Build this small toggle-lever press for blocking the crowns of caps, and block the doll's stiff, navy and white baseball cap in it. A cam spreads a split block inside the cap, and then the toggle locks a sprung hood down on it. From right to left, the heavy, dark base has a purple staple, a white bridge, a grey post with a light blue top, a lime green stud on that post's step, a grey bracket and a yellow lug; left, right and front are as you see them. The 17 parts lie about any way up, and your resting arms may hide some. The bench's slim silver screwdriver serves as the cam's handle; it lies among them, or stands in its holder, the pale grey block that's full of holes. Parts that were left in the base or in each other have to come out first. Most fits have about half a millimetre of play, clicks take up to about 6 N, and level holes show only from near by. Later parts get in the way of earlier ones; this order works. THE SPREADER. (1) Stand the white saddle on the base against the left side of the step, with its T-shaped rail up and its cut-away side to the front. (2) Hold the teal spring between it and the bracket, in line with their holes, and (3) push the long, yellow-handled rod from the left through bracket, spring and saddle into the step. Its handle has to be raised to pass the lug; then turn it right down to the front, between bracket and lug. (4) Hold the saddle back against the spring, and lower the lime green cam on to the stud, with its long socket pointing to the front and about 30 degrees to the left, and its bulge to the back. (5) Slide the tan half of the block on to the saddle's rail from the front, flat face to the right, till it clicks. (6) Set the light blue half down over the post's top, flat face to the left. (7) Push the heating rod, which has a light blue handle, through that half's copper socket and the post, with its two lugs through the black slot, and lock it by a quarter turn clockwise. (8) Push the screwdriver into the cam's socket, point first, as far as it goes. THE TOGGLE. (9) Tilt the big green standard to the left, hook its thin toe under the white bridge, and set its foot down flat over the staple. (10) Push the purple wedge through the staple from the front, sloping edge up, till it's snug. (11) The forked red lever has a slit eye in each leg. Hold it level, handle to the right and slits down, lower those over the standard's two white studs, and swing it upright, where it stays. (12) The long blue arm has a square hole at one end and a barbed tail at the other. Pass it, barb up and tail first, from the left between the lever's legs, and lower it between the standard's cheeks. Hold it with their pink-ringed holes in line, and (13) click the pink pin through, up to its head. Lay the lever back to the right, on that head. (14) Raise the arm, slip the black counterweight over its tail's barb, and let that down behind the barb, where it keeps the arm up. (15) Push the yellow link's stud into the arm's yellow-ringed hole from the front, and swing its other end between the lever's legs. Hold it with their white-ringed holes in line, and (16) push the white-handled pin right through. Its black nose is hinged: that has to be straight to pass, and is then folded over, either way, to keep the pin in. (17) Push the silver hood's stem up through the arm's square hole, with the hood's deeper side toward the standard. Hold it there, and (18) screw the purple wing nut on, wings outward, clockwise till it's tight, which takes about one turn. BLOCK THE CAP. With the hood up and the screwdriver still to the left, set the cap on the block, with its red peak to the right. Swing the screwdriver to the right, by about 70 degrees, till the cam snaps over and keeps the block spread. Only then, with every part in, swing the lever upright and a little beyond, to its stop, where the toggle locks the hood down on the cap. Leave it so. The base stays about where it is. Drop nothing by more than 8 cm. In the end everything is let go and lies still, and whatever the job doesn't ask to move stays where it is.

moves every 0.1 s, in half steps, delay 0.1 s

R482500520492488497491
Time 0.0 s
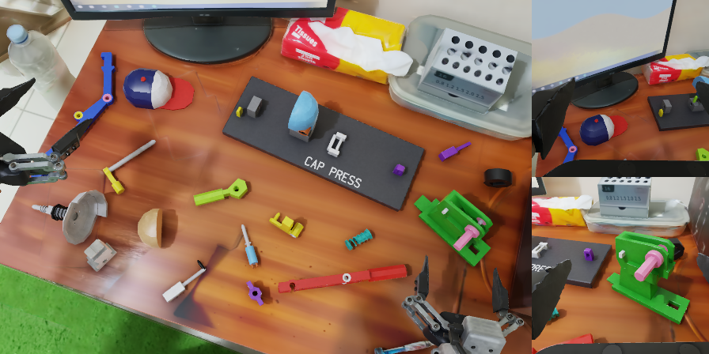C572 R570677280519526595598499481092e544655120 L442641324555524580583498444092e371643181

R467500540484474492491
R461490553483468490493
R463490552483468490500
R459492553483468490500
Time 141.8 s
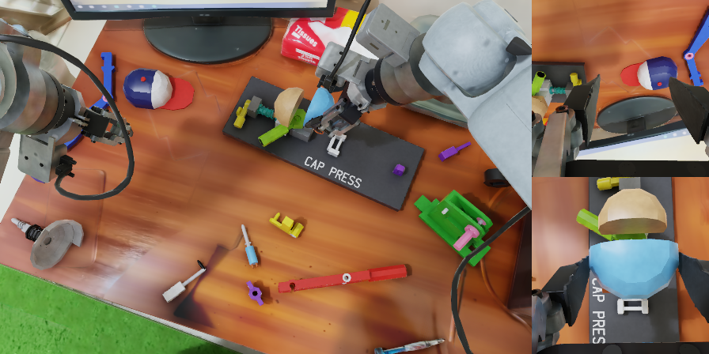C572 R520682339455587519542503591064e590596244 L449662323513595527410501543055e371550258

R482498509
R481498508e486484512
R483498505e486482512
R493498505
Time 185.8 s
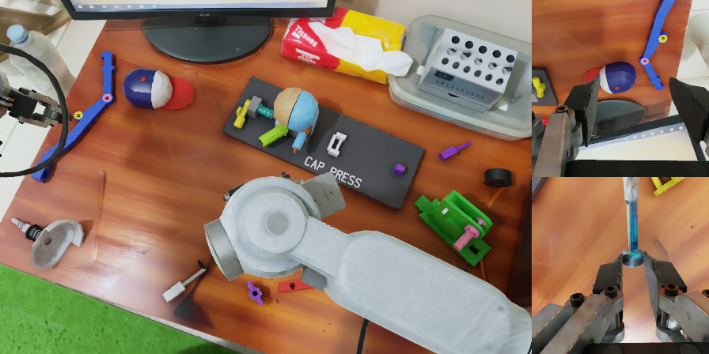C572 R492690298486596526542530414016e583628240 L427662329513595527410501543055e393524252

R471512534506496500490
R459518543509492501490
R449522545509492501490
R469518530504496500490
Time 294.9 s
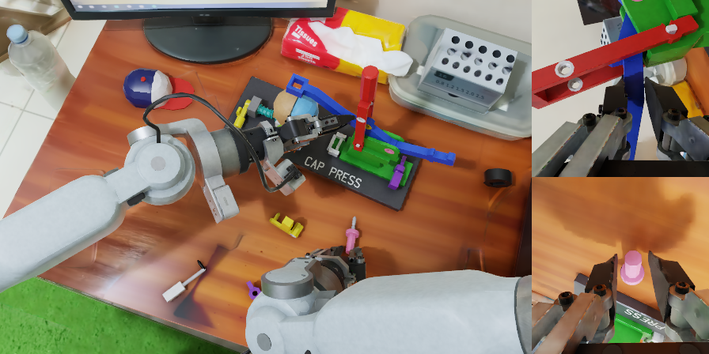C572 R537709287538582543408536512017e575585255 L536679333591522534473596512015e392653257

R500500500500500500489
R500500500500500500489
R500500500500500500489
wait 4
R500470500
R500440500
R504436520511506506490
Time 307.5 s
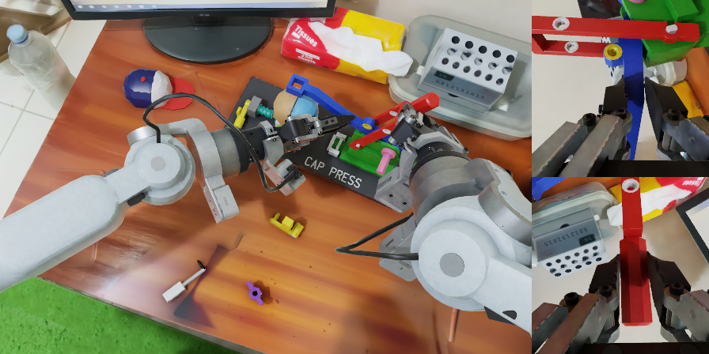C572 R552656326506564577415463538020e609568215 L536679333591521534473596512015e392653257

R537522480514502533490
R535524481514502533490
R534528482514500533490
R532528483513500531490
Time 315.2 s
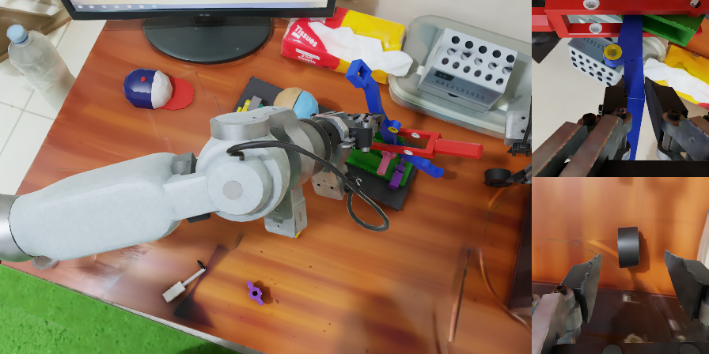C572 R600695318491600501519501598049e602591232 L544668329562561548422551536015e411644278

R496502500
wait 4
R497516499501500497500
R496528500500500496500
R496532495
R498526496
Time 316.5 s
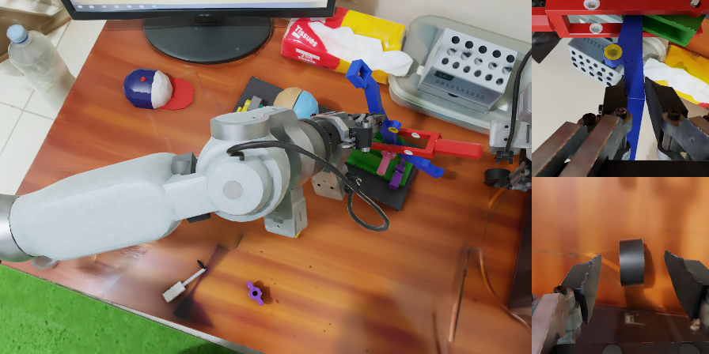C572 R598702318493600501519500598049e601594233 L544668329562561548422551536015e411644278

R504516498
R504514498
R504508500
R504504500
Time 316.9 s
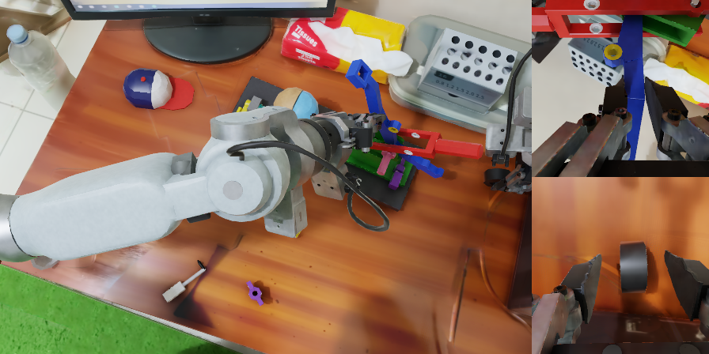C572 R598704318493600501519501598049e601595234 L544668329562561548422551536015e411644278

R504502500
Re497492503
Re497492503
R505496502
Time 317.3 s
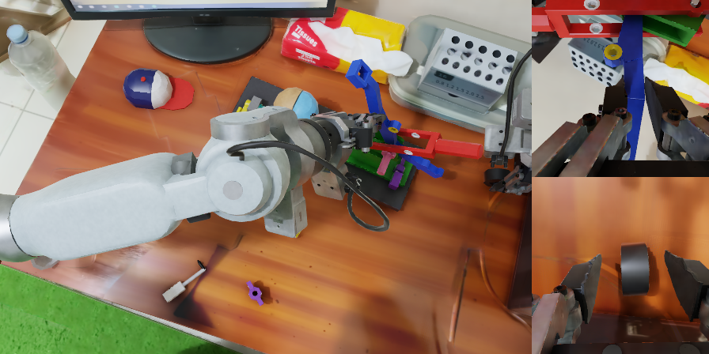C572 R598705318493600501519501598049e601595234 L544668329562561548422551536015e411644278

R503496503
hold
hold
hold
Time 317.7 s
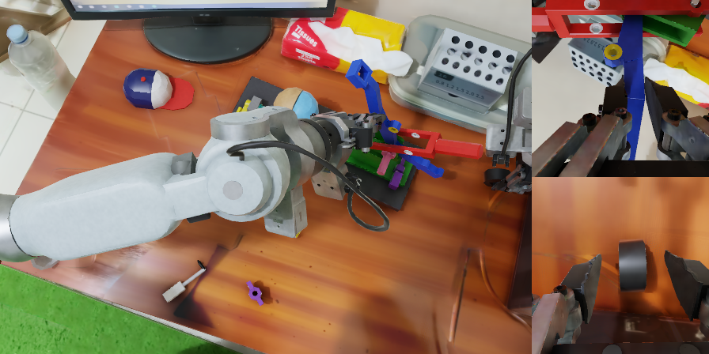C572 R599704318493600501519500598049e600594234 L544668329562561548422551536015e411644278

hold
R500500500500500500460
R500500500500500500460
R498500501500500500460
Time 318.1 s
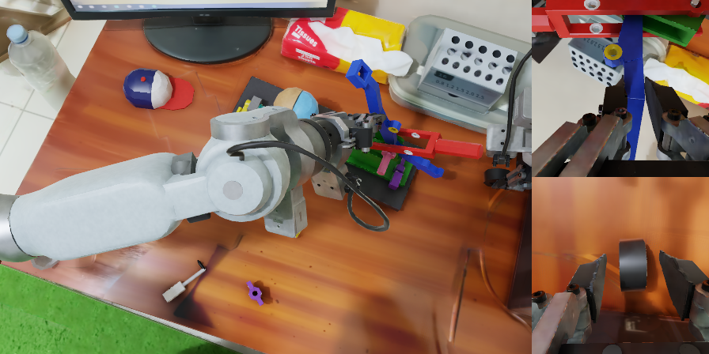C572 R599705318493600501519500598022e600594234 L544668329563561548422551536015e411644278

R498500501500500500478
R500500500500500500481
R500500500500500500481
R500500500500500500481
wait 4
R500470500
R500438500
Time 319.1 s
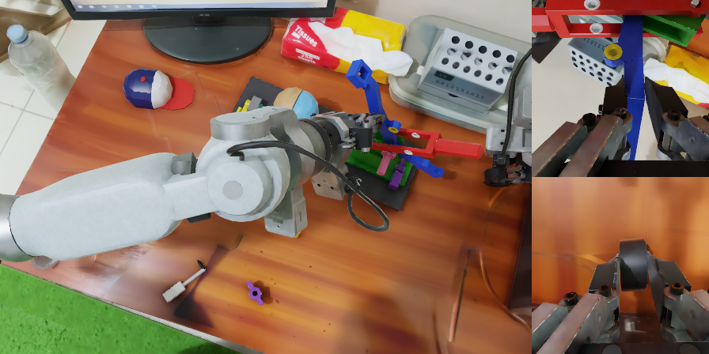C572 R598703318493600500519501598020e601592233 L544668329563561548422551536015e411644278

R508406494502490504490
R515396485502482510490
R518406480505476513490
R514418481509472516490
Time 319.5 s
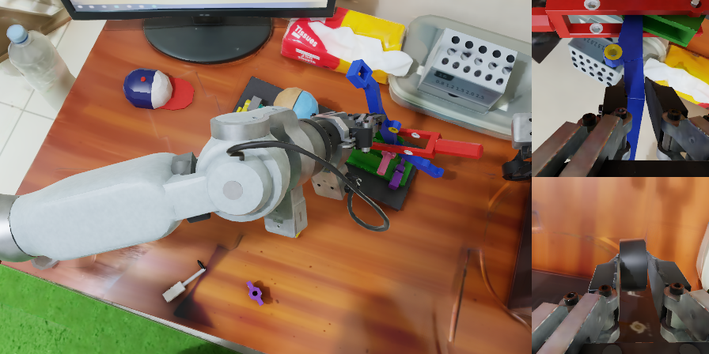C572 R600687316489599500510501600020e604586229 L544668329563561548422551536015e411644278

R502438478511468515490
R495450483514468514490
R484466483519468509490
R479476485522470506490e526478446
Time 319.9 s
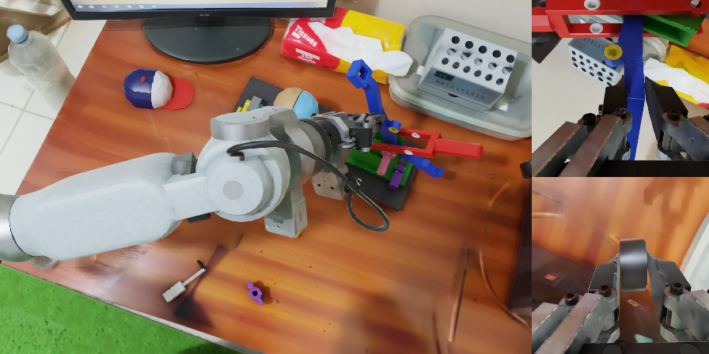C572 R600675311478597507485490598020e610581219 L544668329563561548422551536015e411644278

R472486484524470501490e525478440
R470492484526472496490
R469500482527474493490
R465502484529476490490
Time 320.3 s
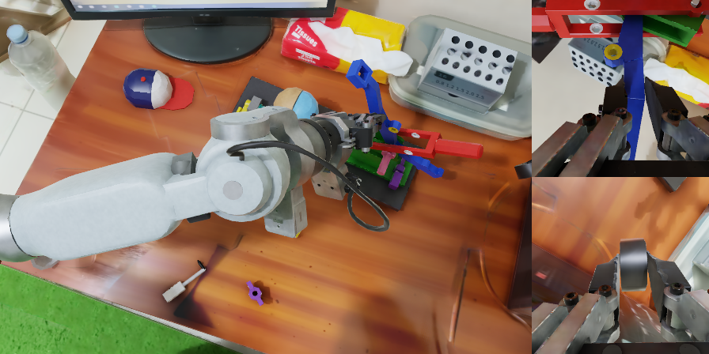C572 R596673309478595521466472590020e615579207 L544668329563561548422551536015e411644278

R464504487527478487490
R465506488528478484490
R464512491527478482490
R466516490527480482490
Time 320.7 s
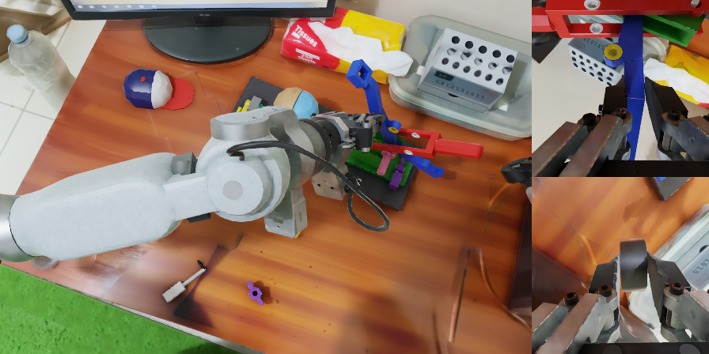C572 R591675308485592537449461577020e618580196 L544668329563561548422551536015e411644278

R462522492527482480490
R464528491524482479490
R460532493524480479490
R464534495523482478490e504530483
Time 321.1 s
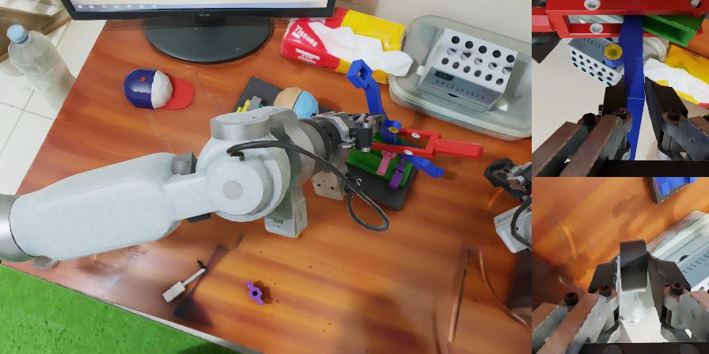C572 R586679309493585551436457563020e620583190 L544668329563561548422551536015e411644278

R461542494523484478490e503532492
R459542500523482478490
R462542498515486483490
R469540498509492490490
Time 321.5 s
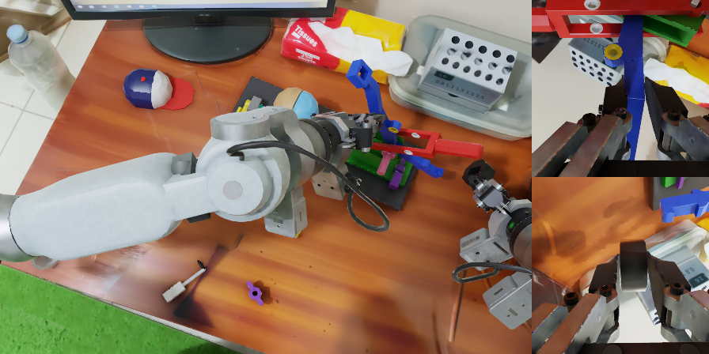C572 R580687309500576565421460547020e620588190 L544668329563561548422551536015e411644278

R477530501506494493490
R483524501505496496490
R486518503505496496490
R490516502505496496490
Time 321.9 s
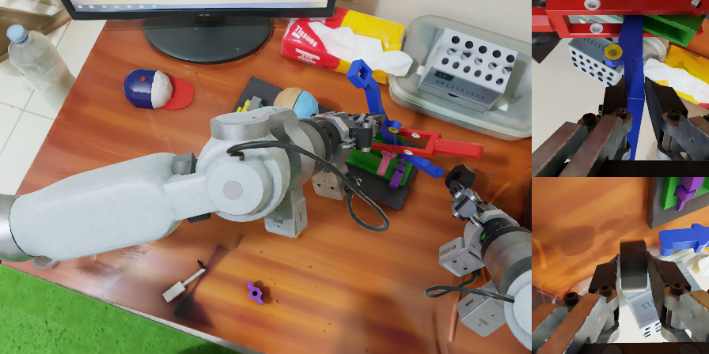C572 R577692309501573568418461543020e620590193 L544668329563561548422551536015e411644278

R490514502
R492514501503498497490
R493512503505498496490
R494512500
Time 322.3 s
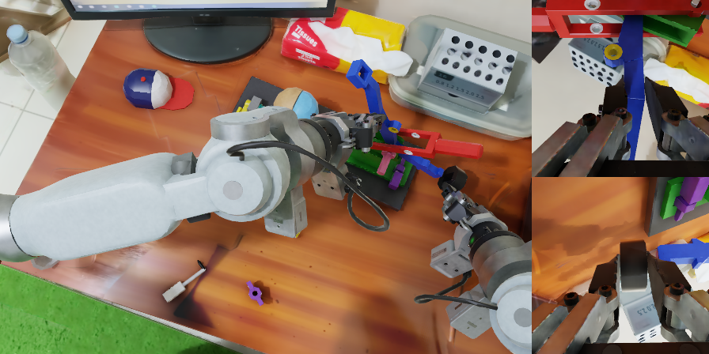C572 R575695310502571570417462540020e619592195 L544668329563561548422551536015e411644278

R496506500
hold
R500498504
R500498504
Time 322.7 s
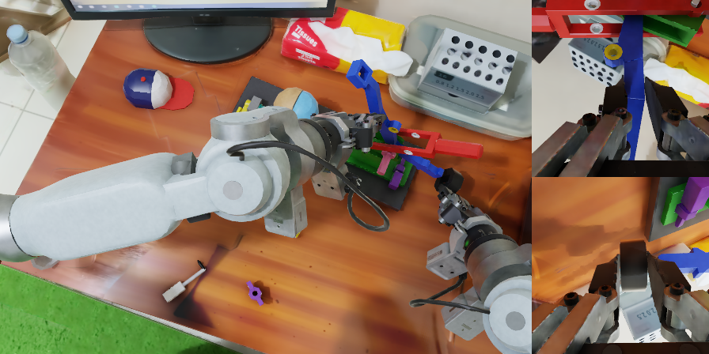C572 R574696310502571570416462540020e619592196 L544668329563561548422551536015e411644278

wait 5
R496496502
R491494504500498500490
R489494505
R489494505
R489494505
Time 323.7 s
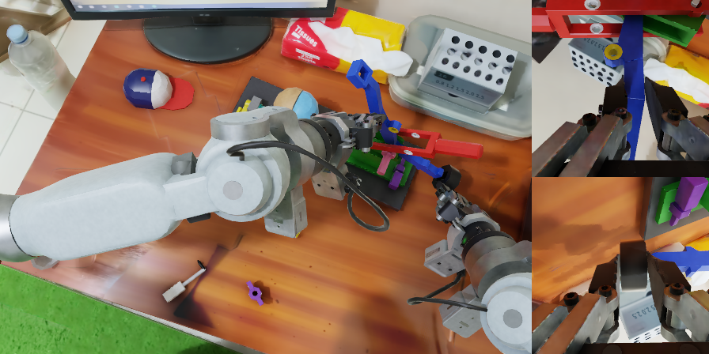C572 R573695311501571570416462539020e619592197 L544668329563561548422551536015e411644278

R489494505
R491494504500498500490
R491494504
R493494503
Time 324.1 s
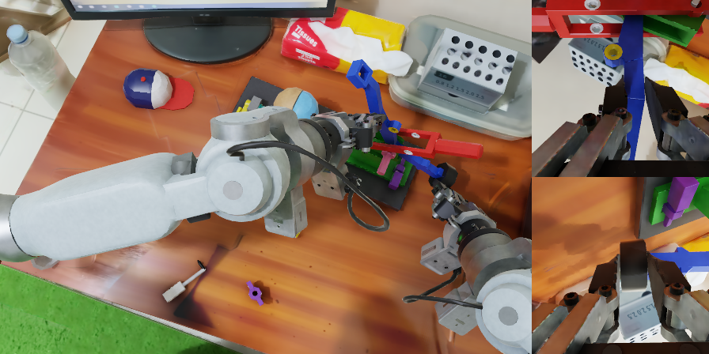C572 R572695311501571570416463539020e619592198 L544668329563561548422551536015e411644278

R494496502
R494498500
R494498500
R496498500
R496498500
R496498500
hold
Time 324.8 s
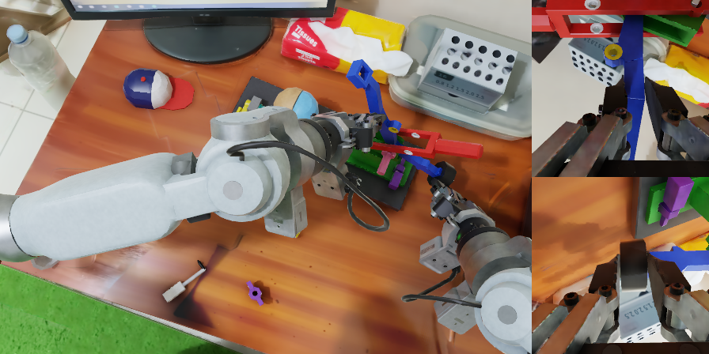C572 R571694312501571571416462539020e619592199 L544668329563561548422551536015e411644278

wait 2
R496498502
R491496504
R487494505
R487494505
R491496504
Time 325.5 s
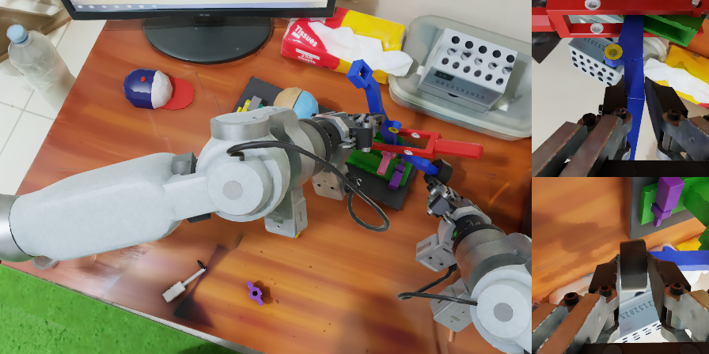C572 R569693312501571570416463539020e618592200 L544668329563561548422551536015e411644278

R494498502
hold
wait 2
R496498502
R495498504502498499490
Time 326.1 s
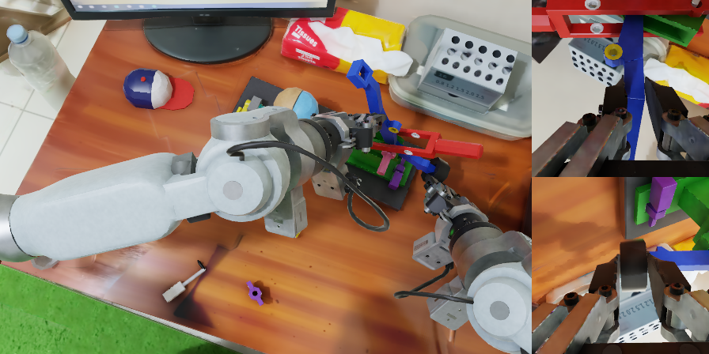C572 R568693313501571570416463539020e618592201 L544668329563561548422551536015e411644278

R492496506
R489496505502496499490
R491496504498502501490
R491496504496510502490
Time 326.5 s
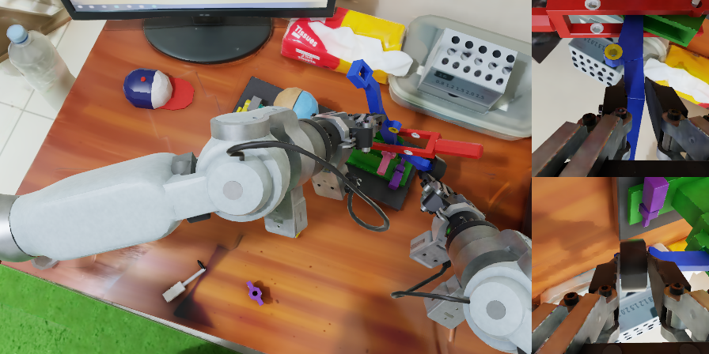C572 R567692313500571571416462538020e618592202 L544668329563561548422551536015e411644278

R492496506498504501490
R495498504502494499490
R499498503502494499490
hold
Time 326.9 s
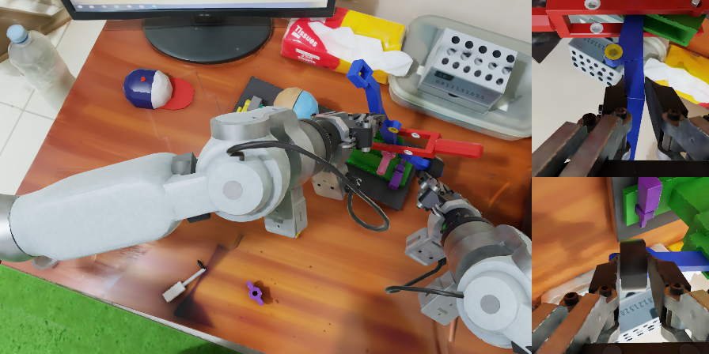C572 R566692314501571570416463539020e617592203 L544668329563561548422551536015e411644278

hold
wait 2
R500502500500502500490
R500508500497504499490
R498510501
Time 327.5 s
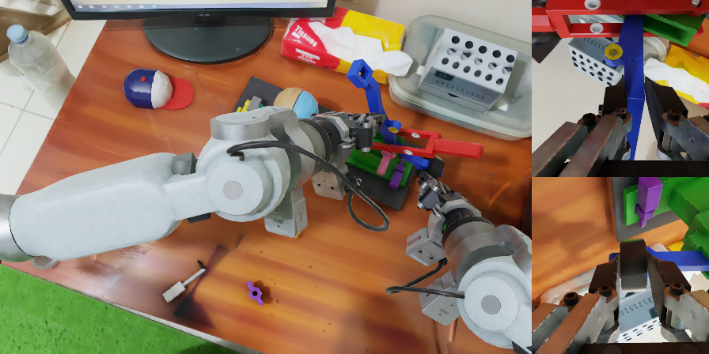C572 R566692314501572570416463540020e617592203 L544668329563561548422551536015e411644278

R498510501498504501490
R497510499
R499508498
R499508498
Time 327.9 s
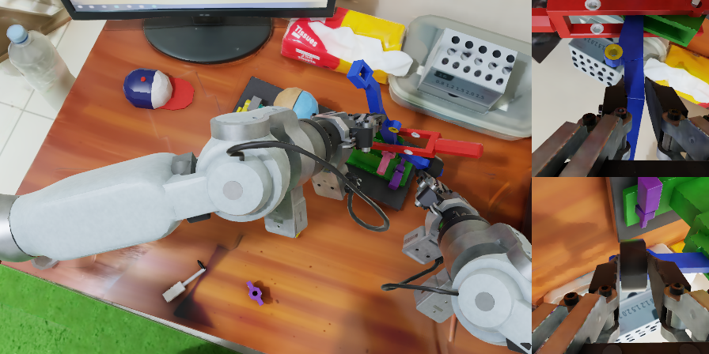C572 R566692314503572570417463542020e617592204 L544668329563561548422551536015e411644278

R499508498
R499508498
R499508498
R499508498
R499508498
R499508498
R499508498
R499508498
R499508498
R499508498
R497506499500500500490
R497504499502500499490
R497506497
R495506498504500498490
R495506498
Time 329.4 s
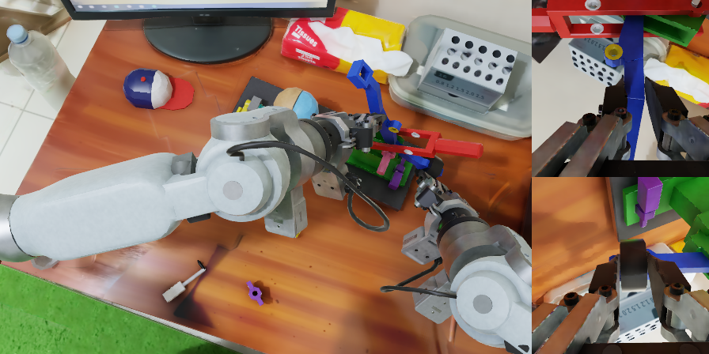C572 R566692314504570571417463541020e617593204 L544668329563561548422551536015e411644278

R495506498
R495506498
R495506498
R495506498
R495506498
R495506498
R495506498
R495506498
R495506498
R495506498
R495506498
R495506498
R495506498 L500500500500500500520
R495506498 L500500500500500500520
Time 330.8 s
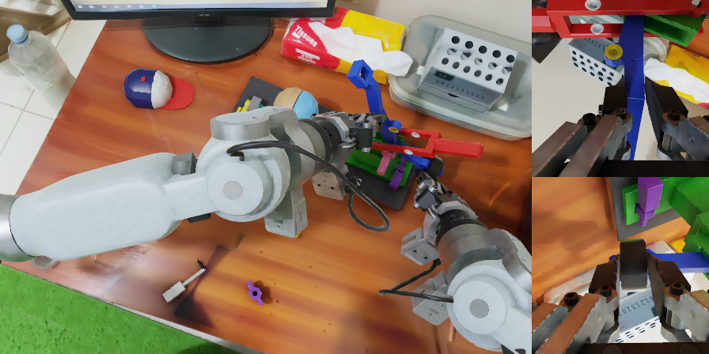C572 R566692314504570571417463541020e617593204 L544668329563561548422551536016e411644278

R495506498 L498500501501500502518
R495504498 L498500501501500502507
R497504497 L488488492
R497504497 L478480483
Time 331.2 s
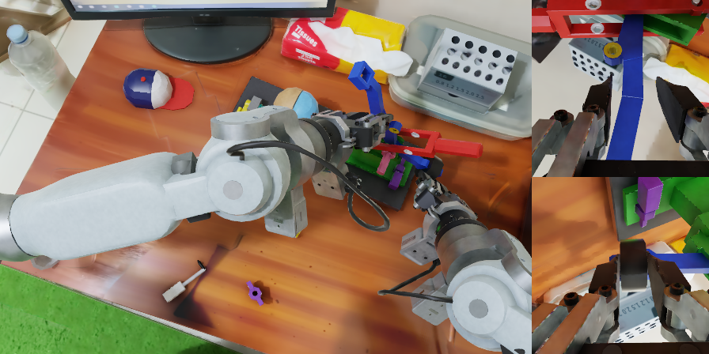C572 R566693314504570571417463541020e617593205 L544667328562562548422551536034e410643278

R495504498 L463458472
R495504498 L451446464
R497504497 L469460476
R497504497 L490484491
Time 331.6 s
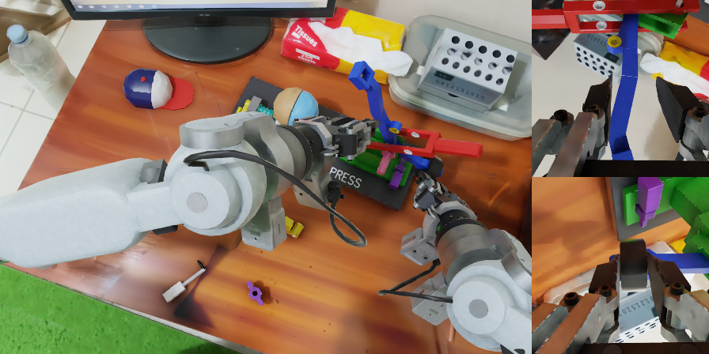C572 R566693314504570571417463541020e617593205 L537659323563561548422551537034e406642277

R495504498
R495504498
R497504497
R497504497
R495504498
R495504498
R497504497
R497504497
R495504498
R495504498
R497504497
R497506499
R499506498499500503490
R499506498
R497506497
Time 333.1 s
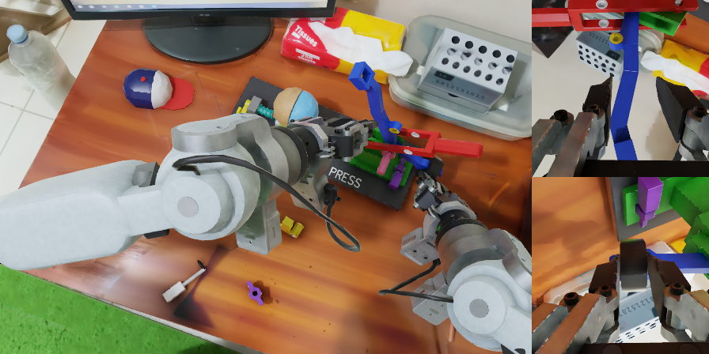C572 R566693314504570571417462541020e617593204 L536659323562561548422551537034e405642277

R497506497
R498506496
R498506496
R498506496
R498506496
R498506496
R498506496
R498506496
R498506496
R498506496
R498506496
R499502498500500500514
R500500500500500500508
R500500500500500500506
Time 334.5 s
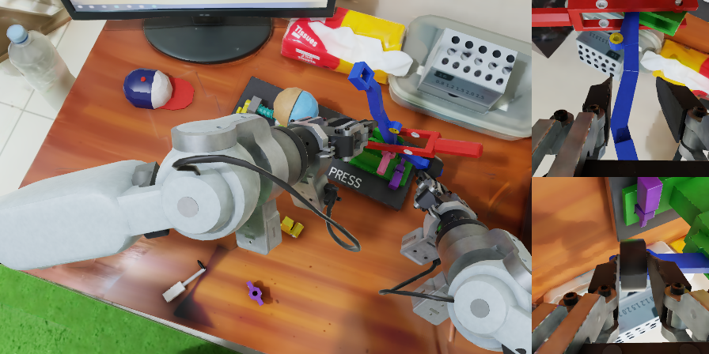C572 R565692315503570572417462541027e617593204 L536659323562561548422551537034e405642277

R504502498
R504494490
R503486481
R503470464
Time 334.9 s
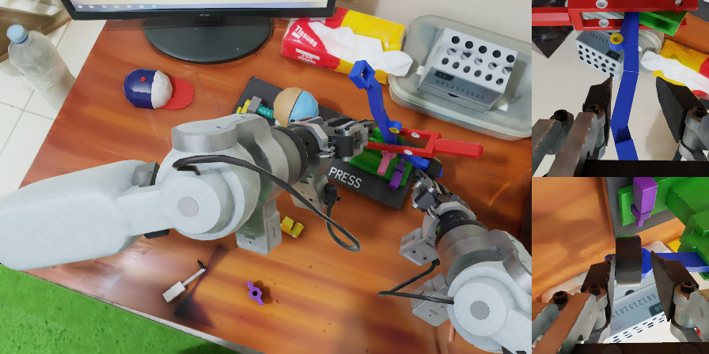C572 R565691313503569572417462541027e617592202 L536659323562561548422551537034e405642277

R502458452
R501474465
R503494486
R506504493
